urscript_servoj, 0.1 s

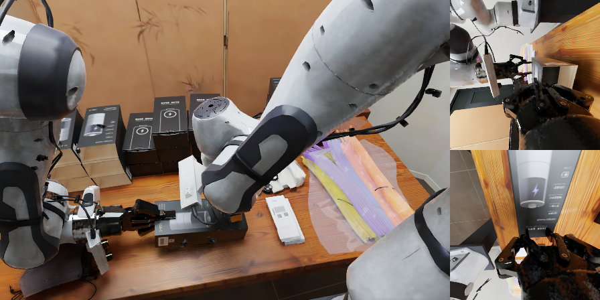R joints 14 -4 24 -158 -9 148 133, 300 -94 73, 0 -14 -99, 100 1 0, 50. L joints -36 29 36 -155 -95 80 86, 300 69 88, 1 -99 -13, 0 13 -99, 4. Camera -117 6 720, 70 -12 -70, -17 -99 0
servoj([0.2504, -0.0747, 0.4125, -2.7502, -0.1568, 2.5753, 2.3289]) # right
rq_move(111) # right
servoj([-0.6319, 0.5142, 0.6282, -2.7025, -1.6498, 1.3946, 1.5008]) # left
rq_move(242) # left

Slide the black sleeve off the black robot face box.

servoj([0.2478, -0.0583, 0.4125, -2.7505, -0.1647, 2.5905, 2.3360]) # right
rq_move(110) # right
servoj([-0.6276, 0.5180, 0.6273, -2.7003, -1.6467, 1.3838, 1.5044]) # left
rq_move(244) # left
